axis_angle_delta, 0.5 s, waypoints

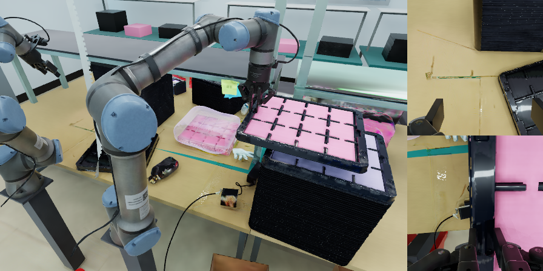R 370 -679 462, 0 0 -100, -7 -100 0, 20. L 376 360 437, 50 0 -86, -1 -100 -1, 87. Camera -401 -793 877, 75 31 -58, 38 -93 0

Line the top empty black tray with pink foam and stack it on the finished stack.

right position: 0.0 -9.6 -1.8; rotation: -0.03 0.79 -0.61 0.1; gripper: 0.0
